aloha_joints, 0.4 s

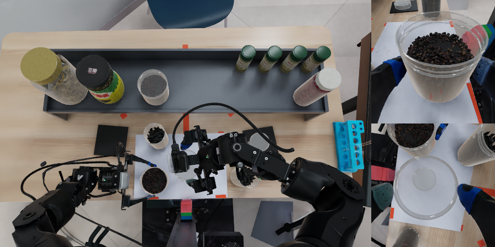R joints 41 40 -70 109 49 37 -58, 186 -2 153, -9 51 -86, 99 15 -2, 79. L joints -18 -41 74 45 13 -29 -75, 144 94 70, -6 -97 -22, -100 6 0, 77. Camera 153 -7 848, 20 0 -98, -3 -100 -1
[-0.322, -0.713, 1.295, 0.794, 0.222, -0.502, -1.312, 0.81, 0.711, 0.695, -1.225, 1.898, 0.853, 0.639, -1.010, 0.84]

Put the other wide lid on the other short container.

[-0.404, -0.624, 1.296, 0.720, 0.386, -0.573, -1.381, 0.65, 0.735, 0.605, -1.277, 1.880, 0.833, 0.707, -1.039, 0.68]
